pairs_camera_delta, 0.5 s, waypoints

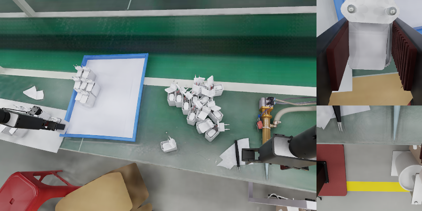R 311 171 582, 16 40 90, 97 10 -21, 86. L -407 81 797, 24 21 95, 94 20 -28, 30. Camera 765, -18 -40 -90

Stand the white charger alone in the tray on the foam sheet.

R: rotation rx=-0.1 ry=+0.0 rz=+0.1 | L: position x=-134 y=+21 z=+28 rotation rx=+1.8 ry=+4.4 rz=+10.4 grip=-4
